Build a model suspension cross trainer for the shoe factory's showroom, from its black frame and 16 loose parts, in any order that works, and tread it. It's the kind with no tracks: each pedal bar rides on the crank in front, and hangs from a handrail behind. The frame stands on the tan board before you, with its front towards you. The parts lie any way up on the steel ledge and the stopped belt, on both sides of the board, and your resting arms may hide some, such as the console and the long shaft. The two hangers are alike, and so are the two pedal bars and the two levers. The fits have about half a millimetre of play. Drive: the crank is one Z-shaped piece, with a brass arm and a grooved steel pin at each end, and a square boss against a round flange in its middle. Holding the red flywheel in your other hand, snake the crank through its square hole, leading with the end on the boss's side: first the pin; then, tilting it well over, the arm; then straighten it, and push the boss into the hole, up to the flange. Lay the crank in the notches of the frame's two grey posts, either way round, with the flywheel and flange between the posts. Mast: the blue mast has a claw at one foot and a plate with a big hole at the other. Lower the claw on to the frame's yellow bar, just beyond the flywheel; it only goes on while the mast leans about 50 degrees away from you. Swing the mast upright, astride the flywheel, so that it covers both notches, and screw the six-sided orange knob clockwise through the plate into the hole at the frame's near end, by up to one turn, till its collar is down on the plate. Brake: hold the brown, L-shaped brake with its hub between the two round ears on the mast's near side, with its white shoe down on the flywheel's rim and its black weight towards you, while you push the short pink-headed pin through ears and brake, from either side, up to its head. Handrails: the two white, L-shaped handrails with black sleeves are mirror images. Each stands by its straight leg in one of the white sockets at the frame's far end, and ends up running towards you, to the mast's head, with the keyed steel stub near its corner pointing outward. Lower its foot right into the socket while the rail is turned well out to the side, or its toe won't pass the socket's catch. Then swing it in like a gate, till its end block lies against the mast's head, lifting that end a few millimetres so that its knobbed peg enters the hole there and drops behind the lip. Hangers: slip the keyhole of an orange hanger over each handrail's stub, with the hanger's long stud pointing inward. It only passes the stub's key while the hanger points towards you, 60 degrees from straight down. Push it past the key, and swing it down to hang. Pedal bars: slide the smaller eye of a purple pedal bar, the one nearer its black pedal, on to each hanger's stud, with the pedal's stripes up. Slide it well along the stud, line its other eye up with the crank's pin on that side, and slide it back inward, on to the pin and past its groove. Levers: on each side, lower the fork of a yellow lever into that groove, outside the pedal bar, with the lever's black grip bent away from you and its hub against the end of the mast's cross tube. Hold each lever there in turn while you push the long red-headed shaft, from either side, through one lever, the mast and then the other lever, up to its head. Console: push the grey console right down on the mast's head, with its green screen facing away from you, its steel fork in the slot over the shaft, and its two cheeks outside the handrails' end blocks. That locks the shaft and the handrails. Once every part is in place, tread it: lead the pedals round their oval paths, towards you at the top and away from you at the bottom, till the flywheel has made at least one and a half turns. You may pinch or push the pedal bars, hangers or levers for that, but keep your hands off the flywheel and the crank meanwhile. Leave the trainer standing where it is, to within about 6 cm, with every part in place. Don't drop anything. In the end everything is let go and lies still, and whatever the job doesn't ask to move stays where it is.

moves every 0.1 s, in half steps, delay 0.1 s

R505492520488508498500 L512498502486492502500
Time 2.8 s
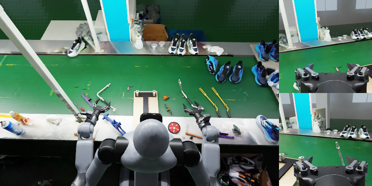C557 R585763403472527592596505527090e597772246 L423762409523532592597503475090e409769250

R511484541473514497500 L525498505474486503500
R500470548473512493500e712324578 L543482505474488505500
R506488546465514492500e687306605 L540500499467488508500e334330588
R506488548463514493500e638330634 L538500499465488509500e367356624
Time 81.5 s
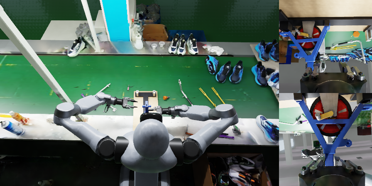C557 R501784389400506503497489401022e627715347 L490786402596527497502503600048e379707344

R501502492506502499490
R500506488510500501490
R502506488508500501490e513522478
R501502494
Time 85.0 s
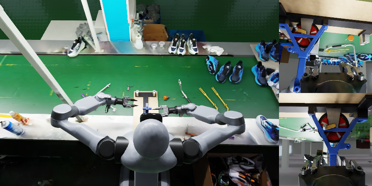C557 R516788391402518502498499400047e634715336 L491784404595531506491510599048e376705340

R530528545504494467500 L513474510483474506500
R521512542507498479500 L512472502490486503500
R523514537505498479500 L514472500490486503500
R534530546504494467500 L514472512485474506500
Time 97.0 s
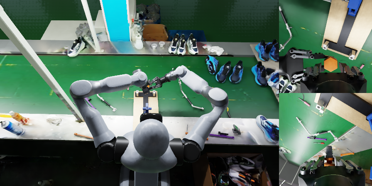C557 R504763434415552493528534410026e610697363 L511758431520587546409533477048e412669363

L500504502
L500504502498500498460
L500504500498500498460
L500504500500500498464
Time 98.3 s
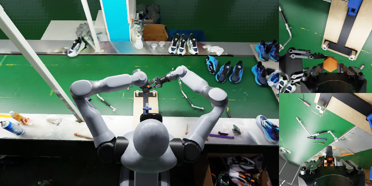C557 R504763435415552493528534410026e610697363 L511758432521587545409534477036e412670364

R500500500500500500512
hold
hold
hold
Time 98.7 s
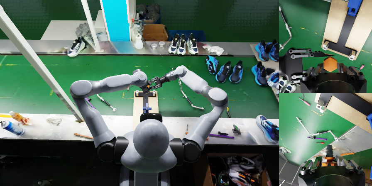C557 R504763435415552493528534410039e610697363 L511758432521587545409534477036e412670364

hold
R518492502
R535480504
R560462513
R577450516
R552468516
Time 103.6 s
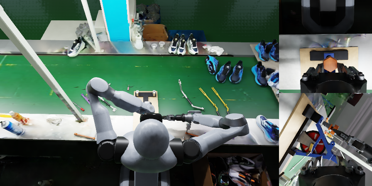C557 R530795378401511504489415448039e636714332 L508804360503600503400503501036e429680376

R502514484492502501500 Le490514503
R501508490
R499504494
hold
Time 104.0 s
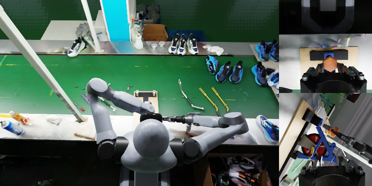C557 R530797377401510506488413452039e635713334 L508804360503600503400503501036e428682376

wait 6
L502504500500500500507
L502508500
L502510500
L502512498
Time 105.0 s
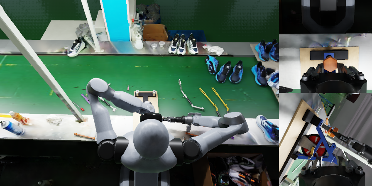C557 R530797376401510506488413452039e635713334 L509804360503600503400503500036e428682377

L502512498
L500514498
L500512500500488500500e495522505
L500510498498476500500e489526505
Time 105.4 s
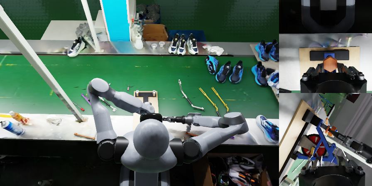C557 R530797376401510506488413452039e635713334 L509807360502600503400503498036e428684377

L499508496498474498500
L500508500500474498500
L502508498498476500500
L502508498500476500500
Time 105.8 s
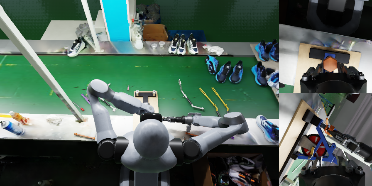C557 R530797376401510506488413452039e635713334 L509808361502600503402503479036e427688378

L500508500500474500500
L499510496500474500500
L502508498500474498500
L502508498500476498500
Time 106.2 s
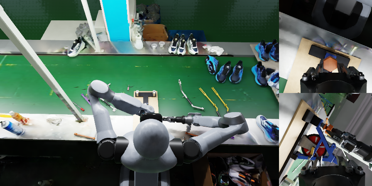C557 R530797376401510506488413452039e635713334 L509810361501600503408503461036e426691379

L500504498500486500500
Le506492499
Le506490499
hold
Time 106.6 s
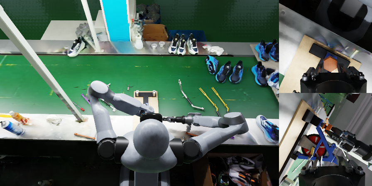C557 R530797376401510506488413452039e635713334 L509811361501600504412503453036e426693379

hold
hold
L500500500500500500514
L500500500500500500512
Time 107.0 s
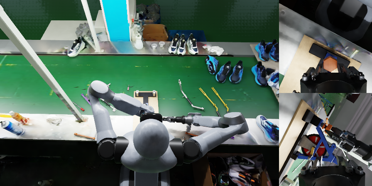C557 R530797376401510506488413452039e635713334 L509811361501600504412503453037e426693379

L500500500500500500508
hold
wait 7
L502498500511500493500
L502496500523500487500
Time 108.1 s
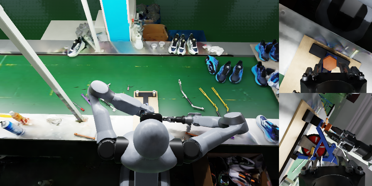C557 R530797376401510506488413452039e635713334 L509811362503600506412505453046e427691379

L497496488511456489500
L495498491497412490500
L487496524499376494500e625330454
L478498537499350496500e596378460
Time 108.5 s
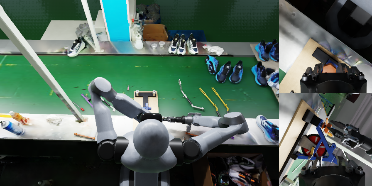C557 R530797376401510506488413452039e635713334 L512810357509599507424512437046e433679377

L474498546501330496500e559426472
L470498548500316498500e536454481
L462500547498306500500e519478492
L453500544494298503500e500500500
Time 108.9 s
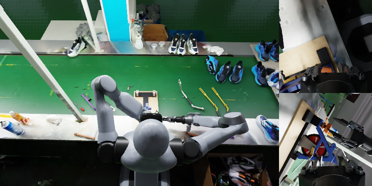C557 R530797376401510506488413452039e635713334 L515810359512599506473510404046e440670374

L446502539491292505500e477526509
L441504530486290504500
L440506516487338508500e462548515
L442506507489392511500e468542514
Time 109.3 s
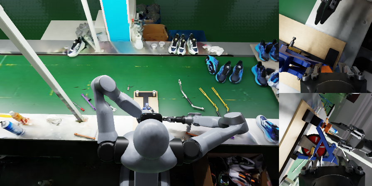C557 R530797376401510506488413452039e635713334 L512809365510599511554503416046e439671375

L465504494493452509500e481526508
L495502493498492502500
L504500498
L501502496
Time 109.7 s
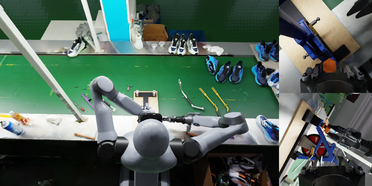C557 R530797376401510506488413452039e635713334 L505810365502599510579504439046e436675376

L501502496
L501502496
hold
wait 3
L500500500500500498460
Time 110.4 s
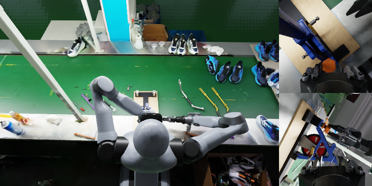C557 R530797376401510506488413452039e635713334 L505810365502600509579504439046e436675376

L500500500500500498460
L500500498498500500465
L500500500498500500465
L500500500500500500465
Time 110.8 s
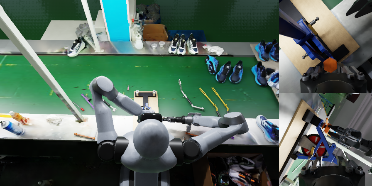C557 R530797376401510506488413452039e635713334 L505810365503600509579504439037e436675376

L500500500502542504490
L500502500505584507490
L498502500505594509490e502500500
L496502501505594511490e504498499
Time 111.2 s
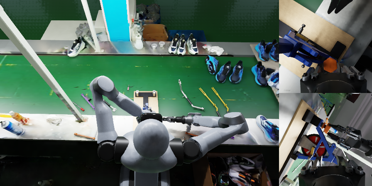C557 R530797376401510506488413453039e635713334 L507810365503599510556507417037e437674376

L496502502507594511490
L495502505507594511490
L491502507507596511490e564428468
L491502509509596511490e566432465
